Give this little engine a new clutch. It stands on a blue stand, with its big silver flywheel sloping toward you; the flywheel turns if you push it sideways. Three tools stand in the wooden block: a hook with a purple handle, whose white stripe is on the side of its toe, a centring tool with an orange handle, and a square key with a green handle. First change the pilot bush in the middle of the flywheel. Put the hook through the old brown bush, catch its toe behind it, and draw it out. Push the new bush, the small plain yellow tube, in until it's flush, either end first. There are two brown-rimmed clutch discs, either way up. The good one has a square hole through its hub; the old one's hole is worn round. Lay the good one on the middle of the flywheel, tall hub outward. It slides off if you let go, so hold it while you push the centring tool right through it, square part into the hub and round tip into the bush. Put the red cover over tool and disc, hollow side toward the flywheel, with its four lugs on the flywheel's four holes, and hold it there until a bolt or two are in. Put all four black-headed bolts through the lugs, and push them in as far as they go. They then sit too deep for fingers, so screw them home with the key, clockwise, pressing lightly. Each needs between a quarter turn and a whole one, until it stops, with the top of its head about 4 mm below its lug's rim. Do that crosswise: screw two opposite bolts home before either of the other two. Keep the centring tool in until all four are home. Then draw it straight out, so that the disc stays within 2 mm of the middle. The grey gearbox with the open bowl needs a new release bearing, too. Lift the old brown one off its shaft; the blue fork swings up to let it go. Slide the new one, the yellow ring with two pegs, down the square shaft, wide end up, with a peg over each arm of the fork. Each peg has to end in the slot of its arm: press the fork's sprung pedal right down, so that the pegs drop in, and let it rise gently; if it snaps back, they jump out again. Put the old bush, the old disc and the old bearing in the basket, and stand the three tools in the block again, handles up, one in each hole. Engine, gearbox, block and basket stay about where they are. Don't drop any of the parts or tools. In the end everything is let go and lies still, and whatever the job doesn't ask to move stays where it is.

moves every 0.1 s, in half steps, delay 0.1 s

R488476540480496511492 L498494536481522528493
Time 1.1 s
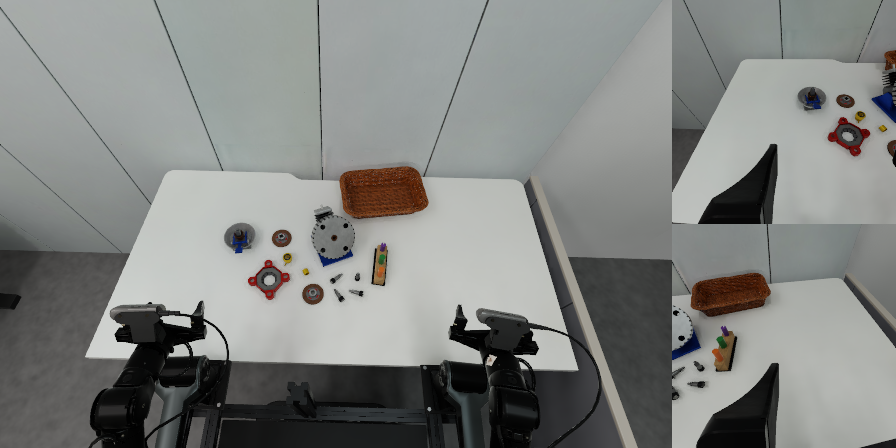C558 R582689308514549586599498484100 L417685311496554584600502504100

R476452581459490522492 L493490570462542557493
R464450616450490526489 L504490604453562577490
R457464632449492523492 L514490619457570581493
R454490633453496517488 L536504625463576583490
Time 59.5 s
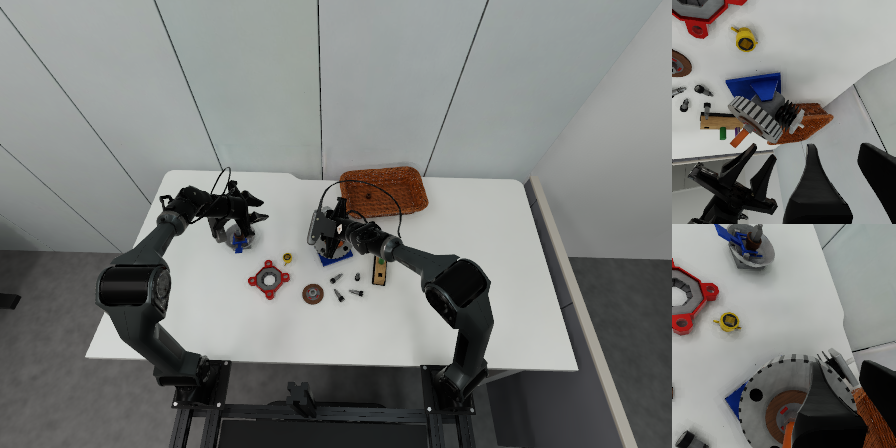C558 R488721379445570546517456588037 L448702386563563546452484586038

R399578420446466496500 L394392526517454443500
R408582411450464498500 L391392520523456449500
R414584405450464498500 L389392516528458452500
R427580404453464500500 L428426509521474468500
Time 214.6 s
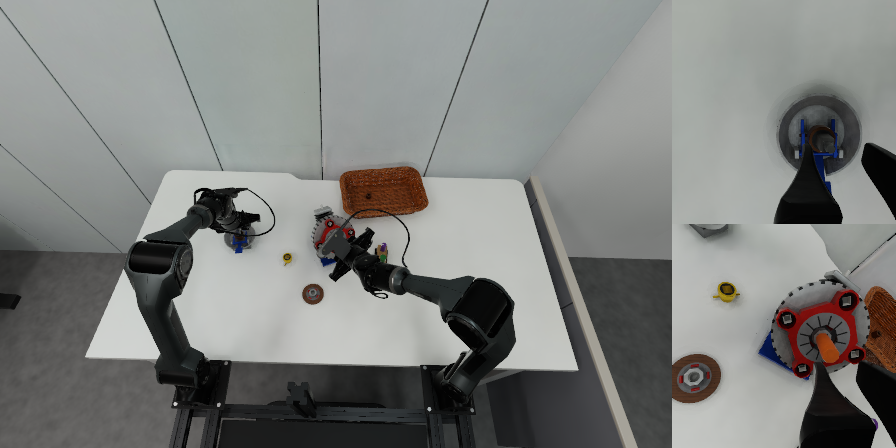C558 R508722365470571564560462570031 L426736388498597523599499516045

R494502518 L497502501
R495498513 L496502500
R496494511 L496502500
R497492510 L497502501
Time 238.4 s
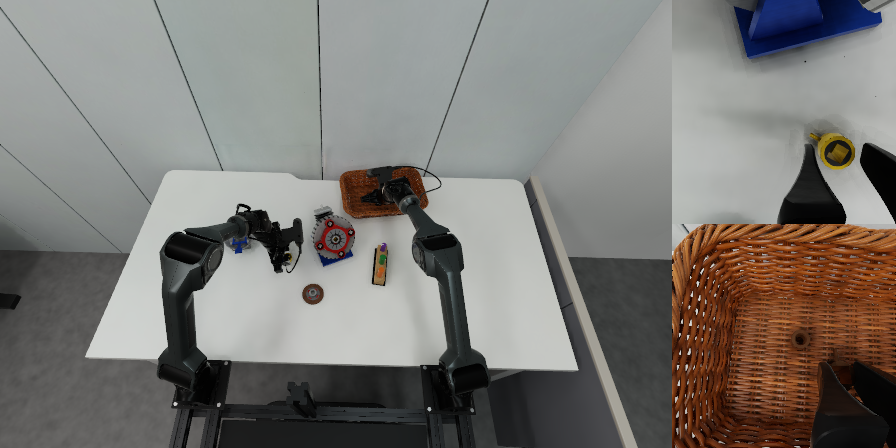C558 R541751428486585550597502523022 L465752372523597503514500401042

hold
hold
hold
hold
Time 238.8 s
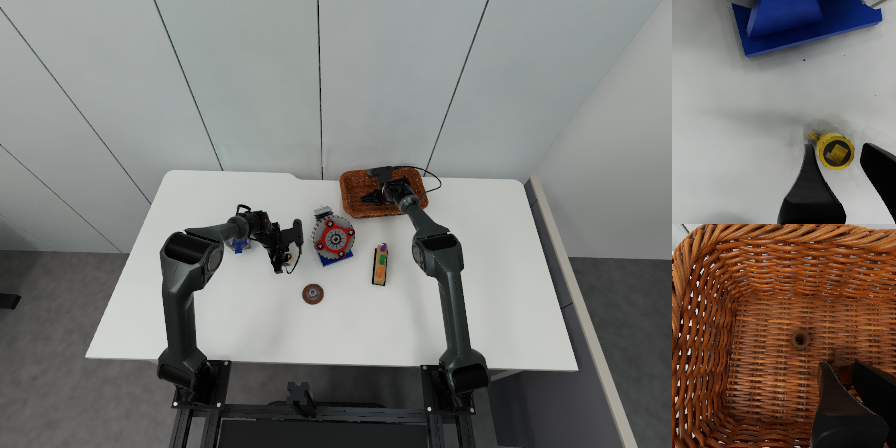C558 R541751428486585550597502523022 L465752372523597503515499401042

hold
R501500498500500500516 L500500500500500500460
R500500500500500500516 L500500500500500500460
R500500500500500500513 L500500500500502500472
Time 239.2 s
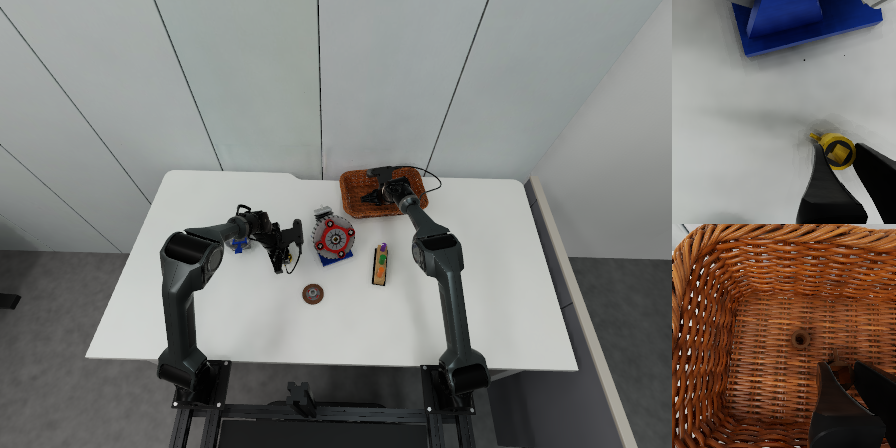C558 R541751428486585550597502523036 L465752372523597503515499401028

L500500500500500500473
L500500500500500500473
hold
R499470495 L497470501
R497438489 L495442501
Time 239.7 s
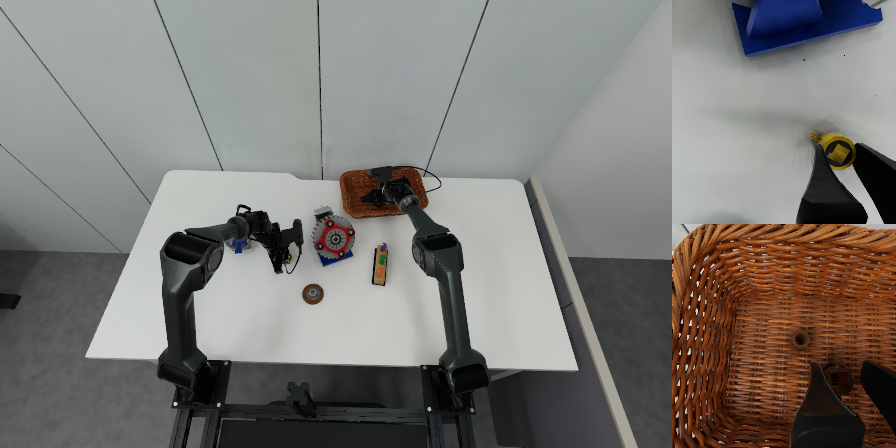C558 R541750428486585550597502523037 L465752372523597503515500401028

R499404486 L477430512501470498490
R501386482 L458430520501440498490
R490396457498494499500 L438442531501408498490
R478410434496490500500 L421454532498392499490
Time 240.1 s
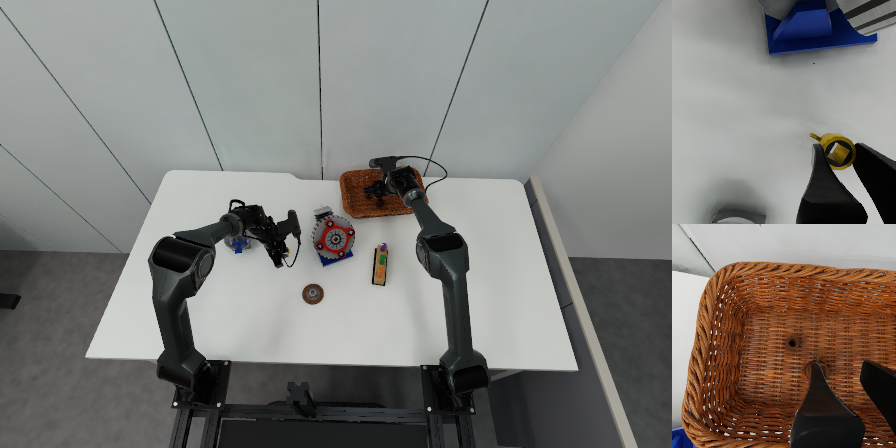C558 R542733426487585552597501523037 L461741373522597509540499408028

R461444396492482498500 L413458537498384499490
R449474370489478496500 L414458540501380498490
R436494356487474495500 L415456538501380498490
R429500356491474495500 L413456537503380499490
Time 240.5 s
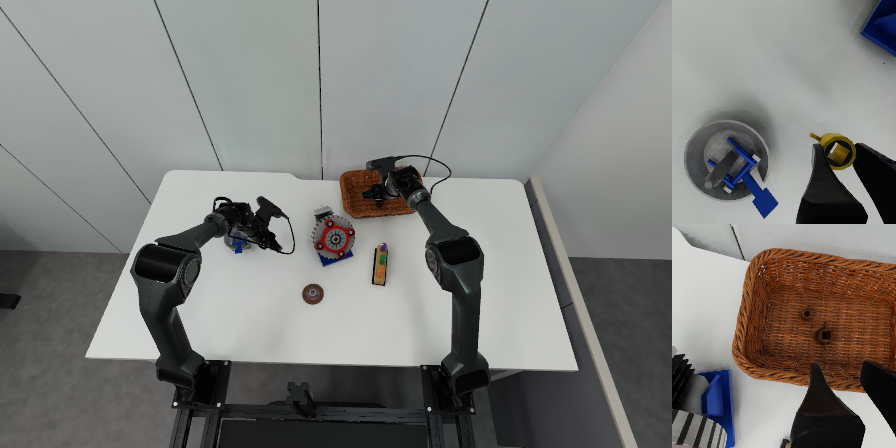C558 R536724407484588545595500533037 L448735378512598518588498453028

R426506366491472495500 L412456536502380501490
R425510375492470493500 L412452539502378501490
R422518380491470495500 L411450538502378501490
R419524378491470495500 L409450537502378501490
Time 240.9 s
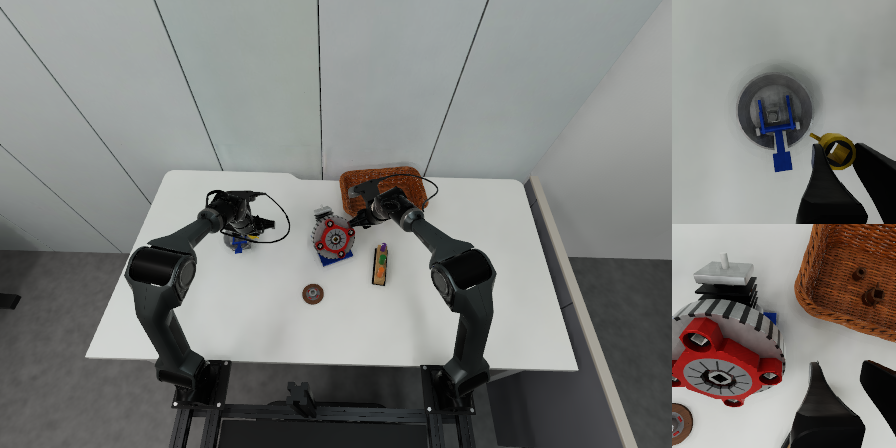C558 R524725384480590538587499549037 L436728383497598522598498519028

R416528379491472495500 L424476527502402501490
R413530379490472494500 L439500520499426502490
R413534387490472494500 L461514512499460502490
R415538392490472494500 L476516509501480503490
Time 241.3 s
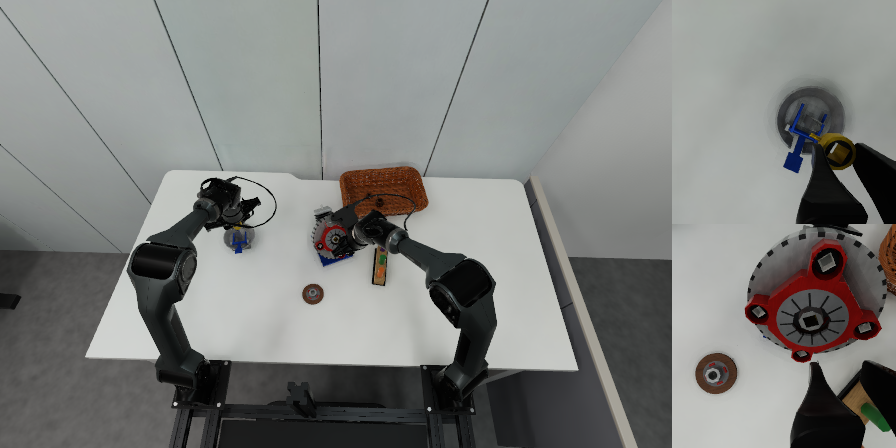C558 R510729365477593529577499563037 L427727387488598518579498561028

R408552395490472494500 L486512508501494503490
R397564398490472494500 L489512507
R399580408488472493500 L489508507
R405586421488474493500 L489504507
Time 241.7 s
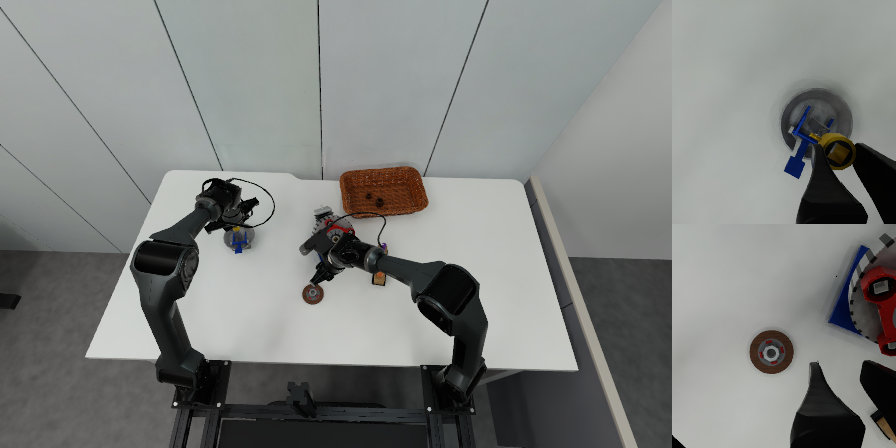C558 R494736348476595520565501576037 L427729387488598517578499563028

R438578452493484496500 L490502506
R466572475497494498500 L490502506
R487550490 L488502505
R497530494 L491500504
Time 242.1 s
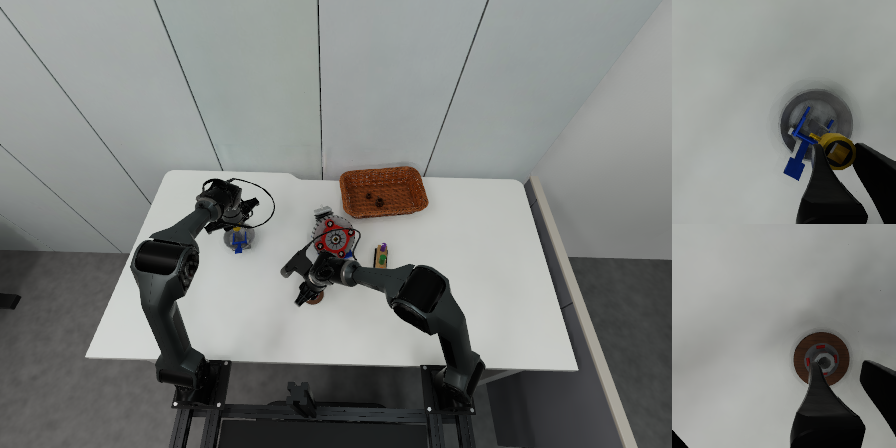C558 R486746342475596516560502580037 L426729387487598518578499563028

R503518495 L494500503
R504516493
R504516493
R504516493
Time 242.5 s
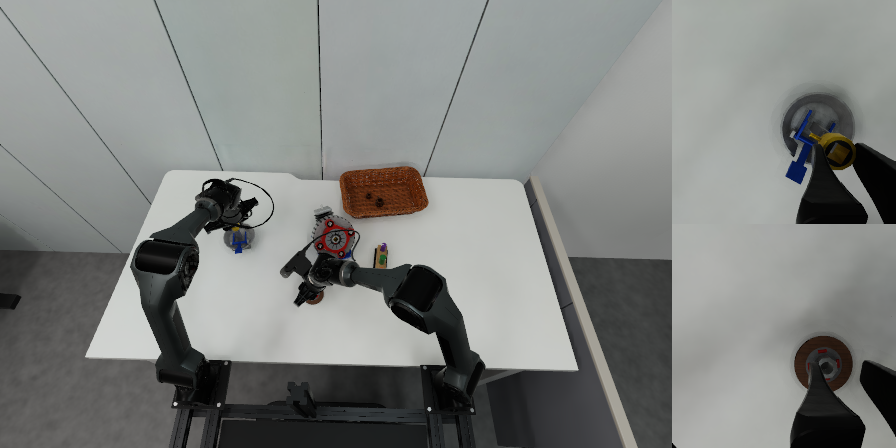C558 R485747343475595517560502580037 L426729388487597518578499563028

R504514493
R503510495
R501506498
R498502499
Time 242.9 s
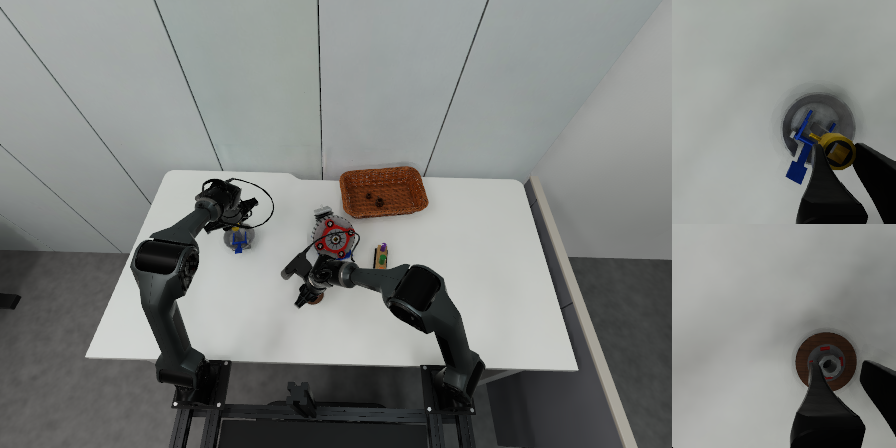C558 R486749342476596516560502580037 L426729388487597518578499563028

hold
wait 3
L499502497502498501490
L499506495503496499490
L497512494
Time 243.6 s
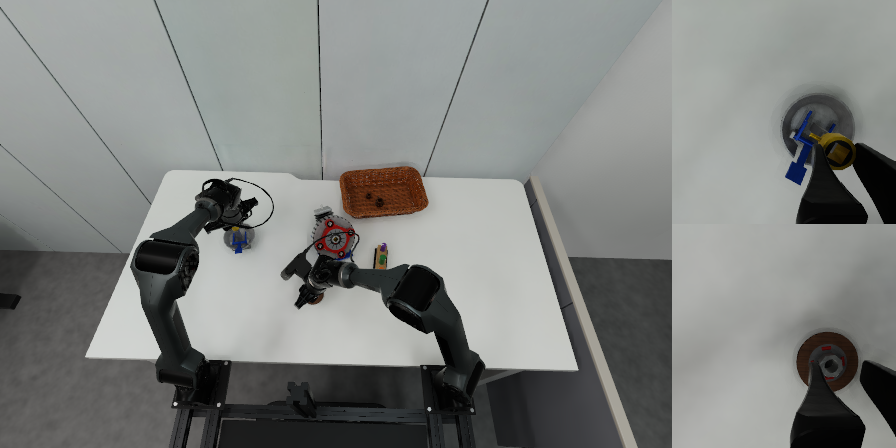C558 R486749342477596516560502580037 L425730388486597519577499564028

L497514494
L498510496
L499512497
L500516496
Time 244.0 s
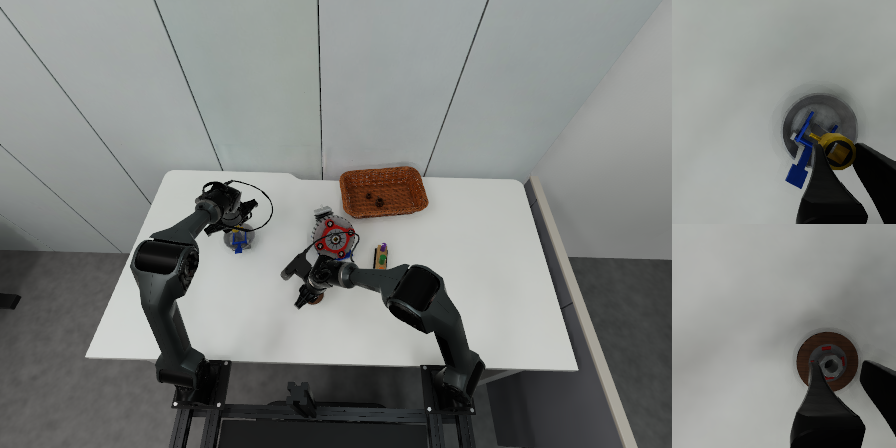C558 R486749342477596516560502580037 L425731388487597519577498564028

L500520496
L499524495
L499518495
L499516497
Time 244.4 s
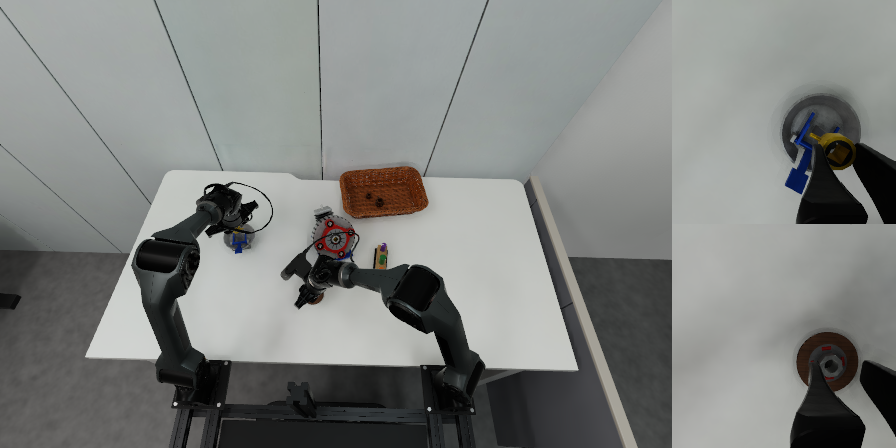C558 R486749342476596516560502580037 L425734388487597520577498564028

L500514500
L500516500
L500516500
L500518500
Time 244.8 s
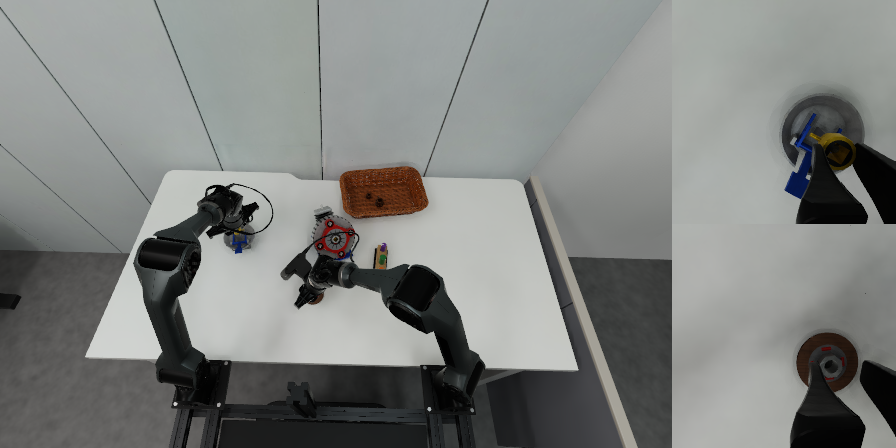C558 R486749342476596516560502580037 L425736388487597519577498564028

L500518500
L499518497
L499520497
L499520497
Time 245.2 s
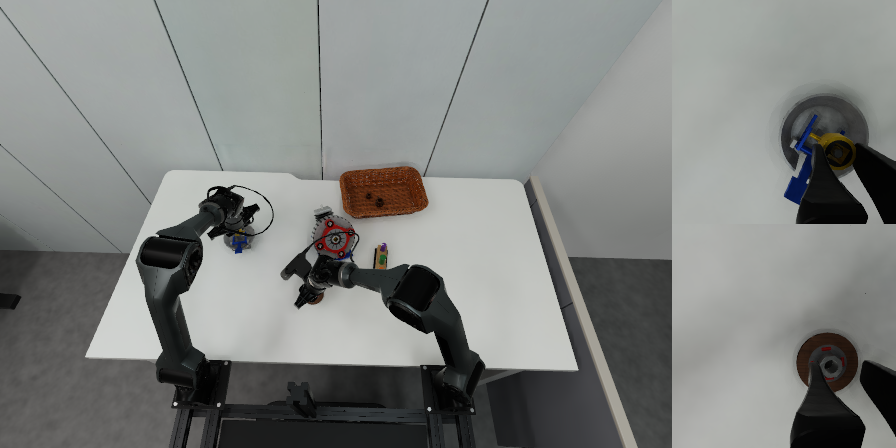C558 R486749342476596516560502580037 L425738388487597519577498564028

L499518497
L499518497
L499520497
L499520497
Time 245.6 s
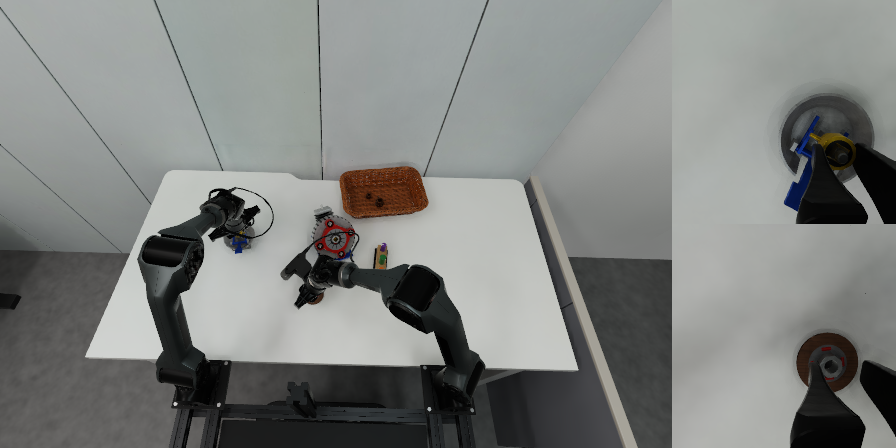C558 R486749342476596516560502580037 L426741388487597519577498564028

L499514497
L499508497
L499504497497500501518
L499504497497500501518
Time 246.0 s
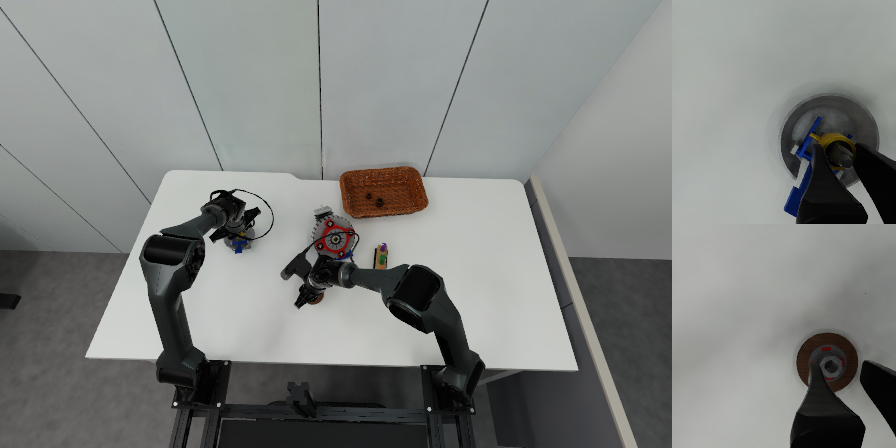C558 R486749342476596516560502580037 L426742388486597519577498564030

L499502497498500499515
hold
hold
hold
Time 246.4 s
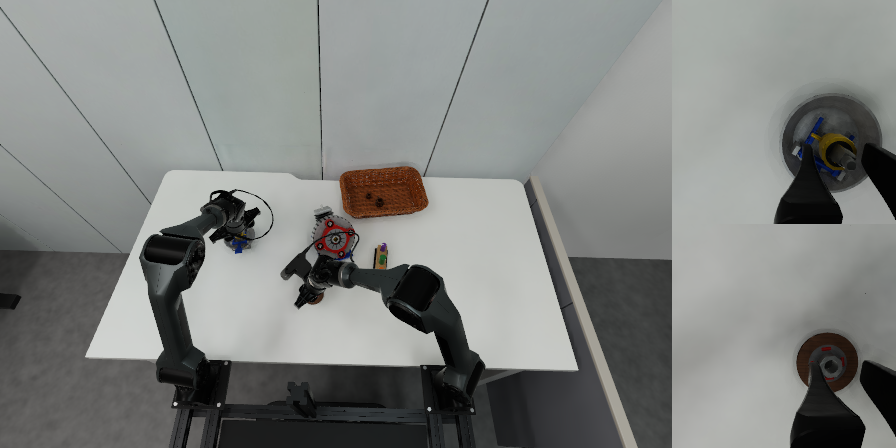C558 R486749342476596516560502580037 L425743388486597519576498565045

hold
hold
hold
hold
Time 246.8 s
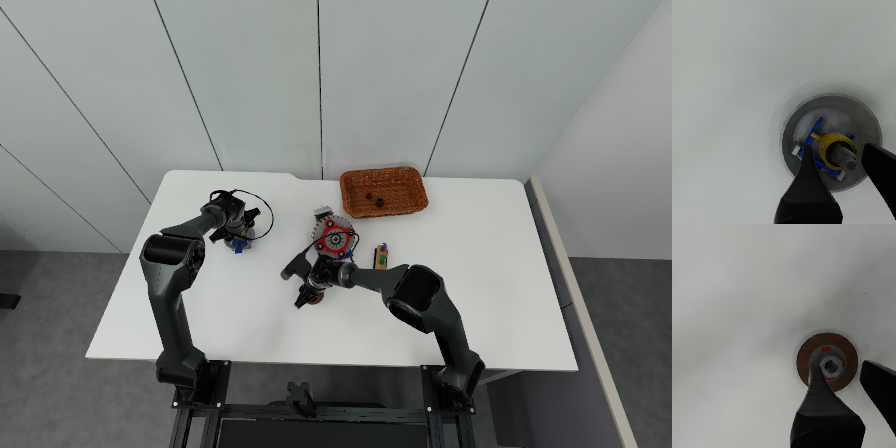C558 R486749342476596516560502580037 L425743388487597518577498564045

hold
R502516501 L501470498
R502530504 L502440497
R501536503 L504440486502516501490
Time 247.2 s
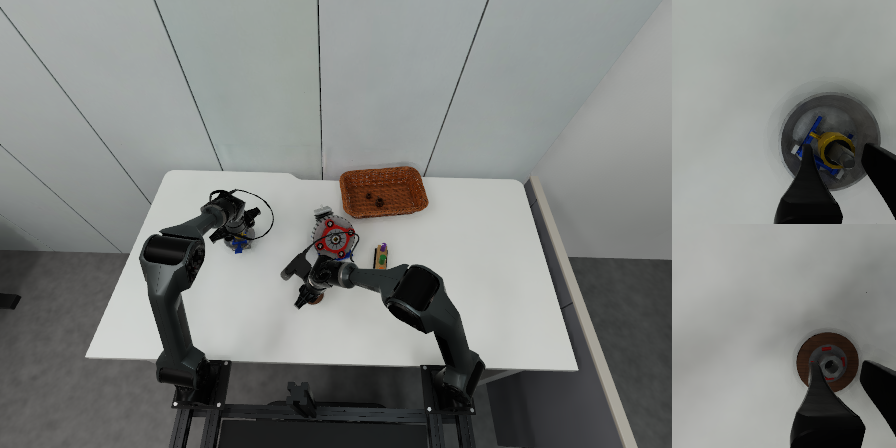C558 R486750342477596516560502580037 L425740388487597518577498564045

R501536503 L505452473502532501490
R503524502 L508488451501552503477
R503514502 L511516437501566503482
R503506502 L513526438503568502480
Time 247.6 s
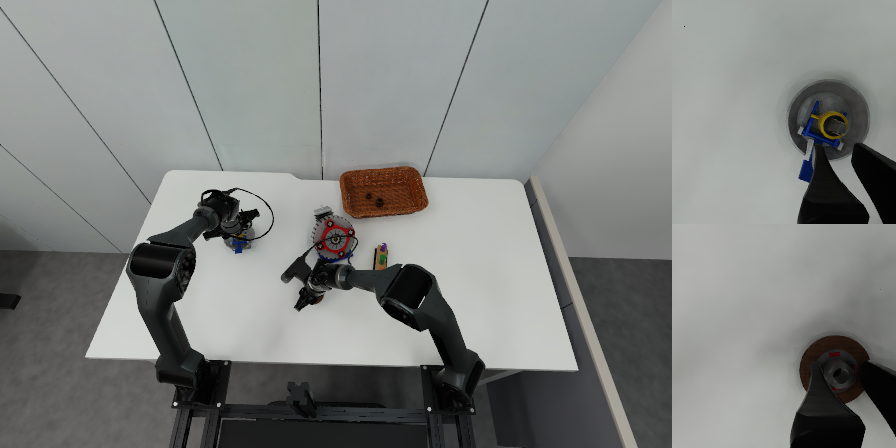C558 R486754342477596516560502580037 L426735380491598520590500544019

R503504502 L513526443503566502488
R504504500 L511520465504542500489
R504504500 L508516482504522500495
R504502500 L505508496504506500500
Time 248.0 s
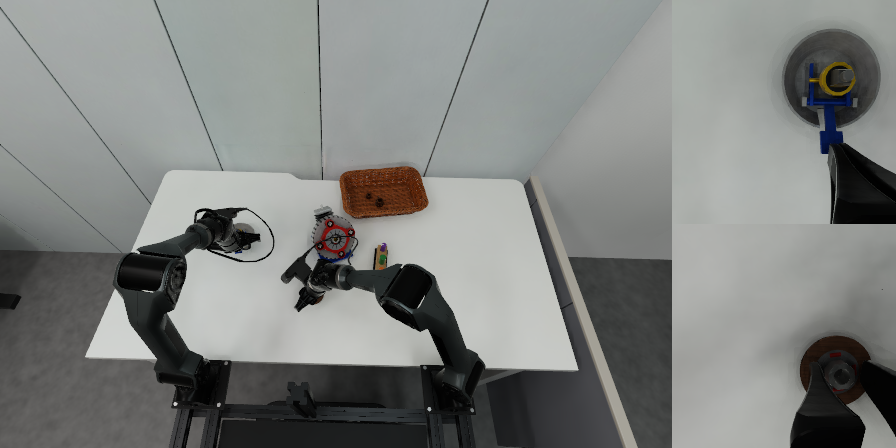C558 R486755342476596516560502580037 L428740372496598521599500517000

hold
hold
hold
hold
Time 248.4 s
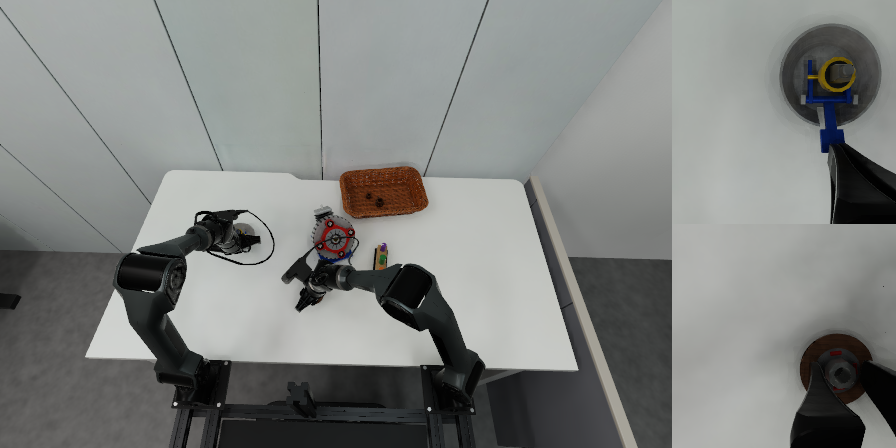C558 R486755342477596516560502580037 L428740372497597522599500517000

hold
hold
hold
hold
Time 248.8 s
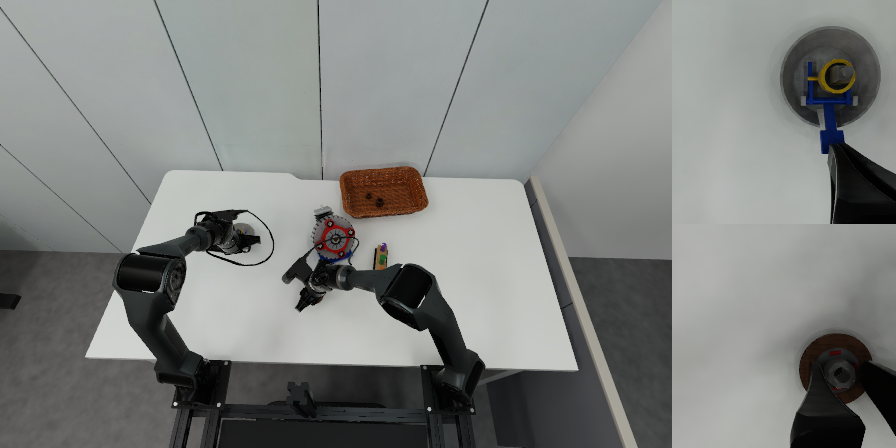C558 R486755342477596516560502580037 L428740372496597523598500517000

L502506501
L502512501
L501514498
L501520498
L502524497
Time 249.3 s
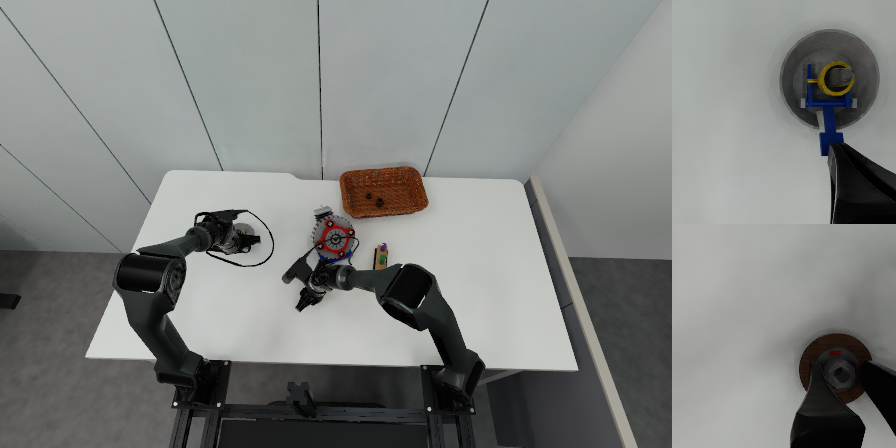C558 R486755342477596516560502580037 L428741373497597524598499517000

L501524498
L499524497
L499526497
L500526496
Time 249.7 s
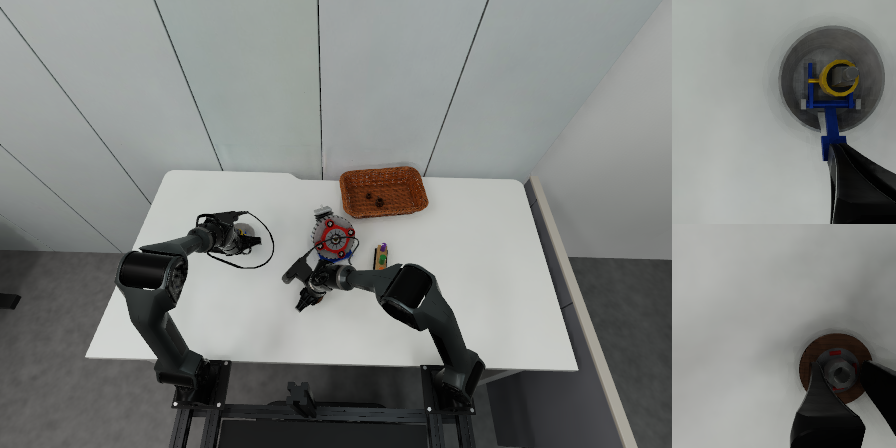C558 R486755342477596516560502580037 L428743373497597525599499517000

L499528495
L499528495
L499526495
L500526493
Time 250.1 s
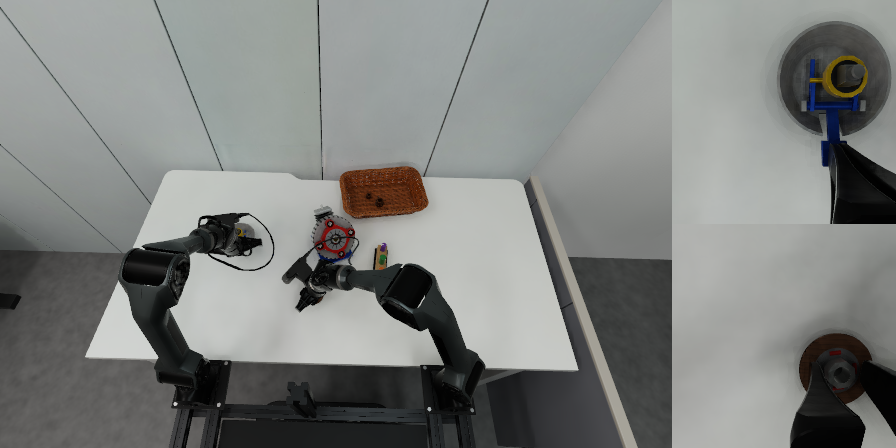C558 R486755342477596516560502580037 L428746373497597525599499517000

L498528492
L498528492
L499528495
L499528495
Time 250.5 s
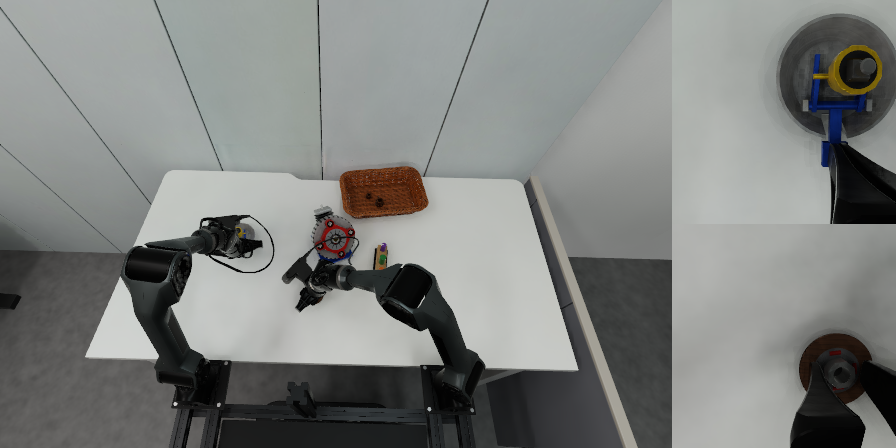C558 R486755342477596516560502580037 L428748373497597525599499517000

L499526495
L499520495
L497516494
L498508492
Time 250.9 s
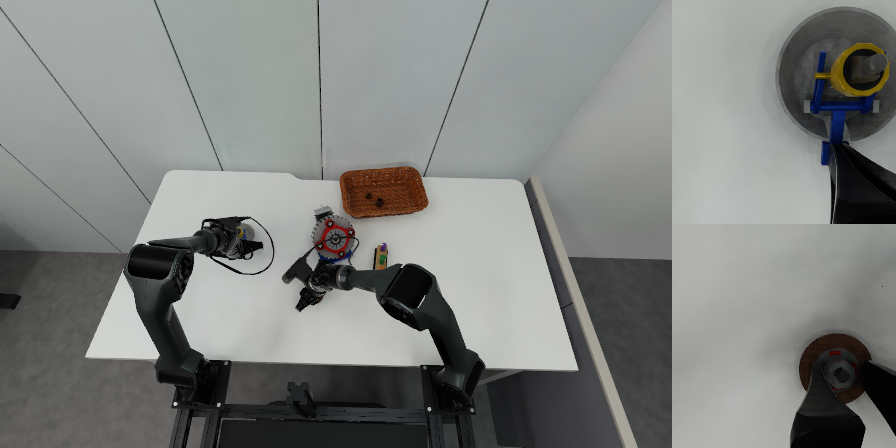C558 R486755342477596516560502580037 L428750373497597525599499517000

L500502493
L498498492
L500494493
L500490493
L500492493
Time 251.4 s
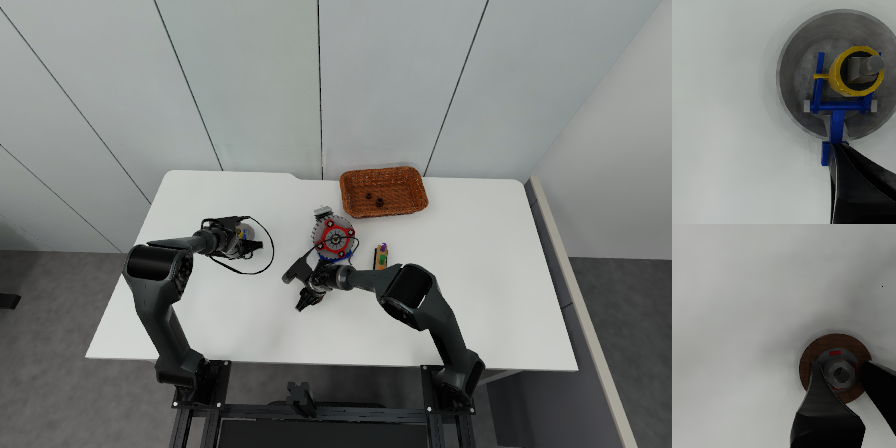C558 R486755342477596516560502580037 L428748373497597525599499517000

L500490493
L500488493
L501488494
L500488496
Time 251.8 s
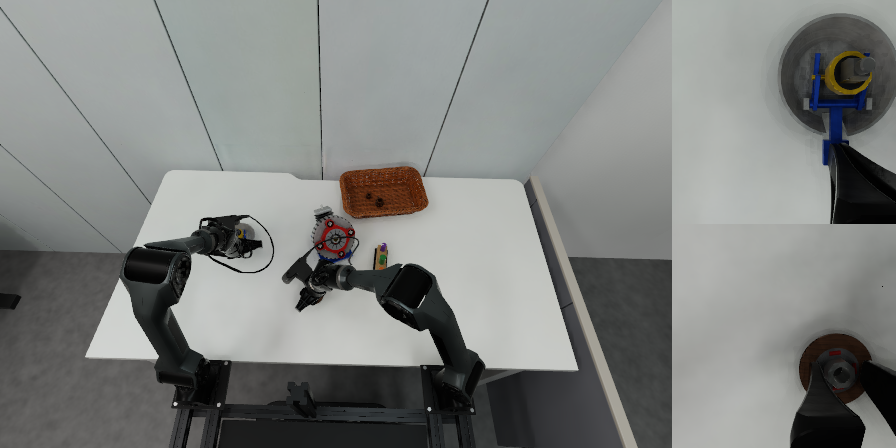C558 R486755342477596516560502580037 L428746373497597525599499517000

L500486496
L501488494
L501488494
L503486495
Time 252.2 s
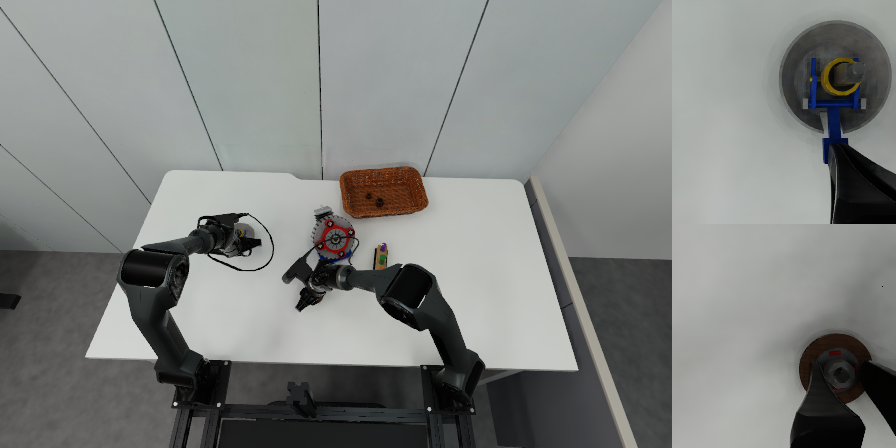C558 R486755342477596516560502580037 L428744372496597525598499517000

L502488497
L502486497
L503486495
L503488495
